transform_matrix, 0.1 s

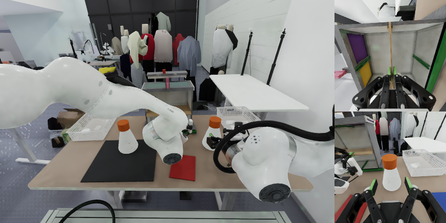R 434 -257 131, 97 5 -23, 5 -100 0, 81. L 608 -16 152, 100 4 0, 0 1 -100, 5. Camera -102 -43 547, 88 4 -47, 3 -100 -4
right matrix: 0.226 0.053 0.973 0.434 0.014 -0.999 0.051 -0.257 0.974 0.002 -0.227 0.131; gripper: 0.081
left matrix: 0.045 0.000 0.999 0.608 -0.999 0.008 0.045 -0.016 -0.008 -1.000 0.001 0.152; gripper: 0.005

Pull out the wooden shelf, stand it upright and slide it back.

right matrix: 0.226 0.054 0.973 0.434 0.015 -0.999 0.052 -0.257 0.974 0.002 -0.226 0.131
left matrix: 0.048 0.001 0.999 0.595 -0.999 0.008 0.048 -0.016 -0.008 -1.000 0.001 0.152; gripper: 0.000
